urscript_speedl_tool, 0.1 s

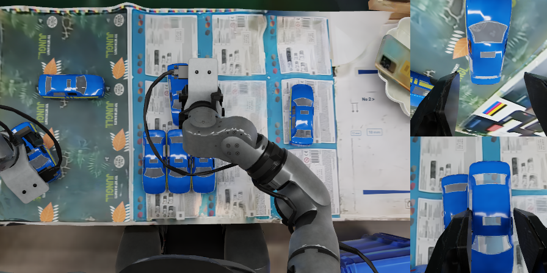R 20 777 193, 0 78 62, 100 -1 0, 37. L -308 789 78, -10 99 13, -84 -1 -54, 59. Camera 865, 3 99 13, 100 -3 0

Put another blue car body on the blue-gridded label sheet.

speedl(in_tool([-0.001, 0.069, 0.002, 0.00, 0.00, 0.00]), a=5) # right
rq_move(156) # right
speedl(in_tool([0.003, -0.004, 0.028, 0.00, 0.00, 0.00]), a=5) # left
rq_move(65) # left
